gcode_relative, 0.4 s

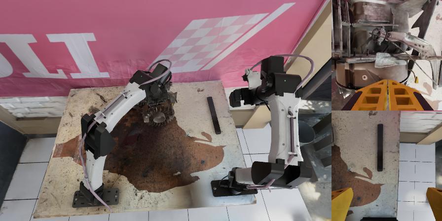R 270 -351 320, 46 -1 -89, 2 -100 1, 94. L 383 1 216, 40 -15 -90, 10 -97 20, 0. Camera -162 -6 917, 56 -2 -83, -7 -100 -2

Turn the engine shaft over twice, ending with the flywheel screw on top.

T2 G91 G1 X-5.9 Y41.4 Z-16.3 A2.9 B0.6 C0.1 S0.0
